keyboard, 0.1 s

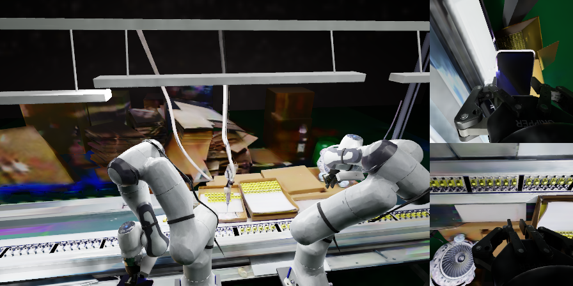R 640 760 1138, -4 97 25, -99 0 -12, 24. L -357 1066 766, 3 100 -4, -20 -3 -98, 78. Camera 1124, 0 40 92, 100 0 0

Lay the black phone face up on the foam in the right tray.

R> x1 L> a1 r25 w2 q1 x40
